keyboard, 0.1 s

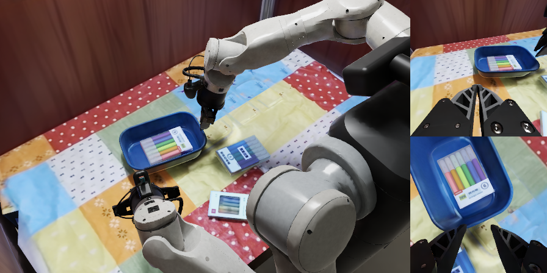R 1 845 739, -24 97 -2, 1 2 100, 44. L -154 786 476, -28 58 76, 94 0 35, 0. Camera 933, 0 78 63, 100 0 0

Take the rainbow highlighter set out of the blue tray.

R> a5 q4
